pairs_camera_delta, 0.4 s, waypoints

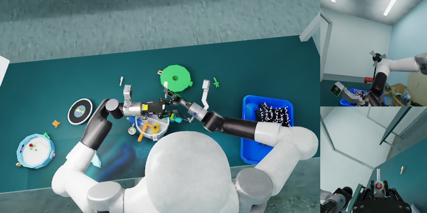R 34 -73 1138, -80 -57 21, 29 -5 96, 24. L 57 6 989, 98 -2 -21, -8 87 -49, 27. Camera 1260, -1 -36 -93

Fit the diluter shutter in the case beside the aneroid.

R: position x=+0 y=+2 z=+2 rotation rx=-0.3 ry=+0.1 rz=-0.1 grip=-24 | L: position x=+22 y=+23 z=-14 rotation rx=+22.1 ry=-6.6 rz=+13.0 grip=+1
